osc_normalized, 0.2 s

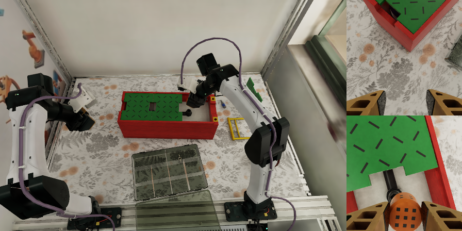R 416 -89 199, 26 41 -87, 94 -33 12, 31. L 302 300 254, 33 -40 -85, -78 -63 0, 41. Camera -102 16 879, 54 -3 -84, -5 -100 1

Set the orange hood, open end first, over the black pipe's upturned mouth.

[-0.002, 0.000, -0.013, 0.006, -0.001, -0.003, 1.00, -0.002, 0.002, 0.001, 0.000, 0.000, 0.000, 0.13]
